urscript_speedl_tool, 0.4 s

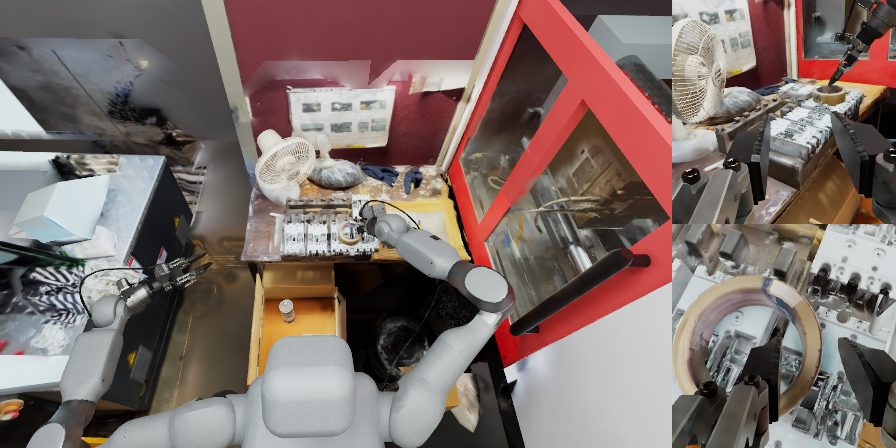R 125 1141 763, -21 82 54, 93 1 36, 37. L -390 1001 535, 79 7 61, 61 0 -79, 37. Camera 1283, 2 83 56, 100 -3 0

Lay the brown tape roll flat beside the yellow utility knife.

speedl(in_tool([-0.011, -0.001, 0.035, 0.00, 0.00, 0.00]), a=5) # right
rq_move(159) # right
speedl(in_tool([0.000, 0.000, 0.000, 0.00, 0.00, 0.00]), a=5) # left
rq_move(158) # left
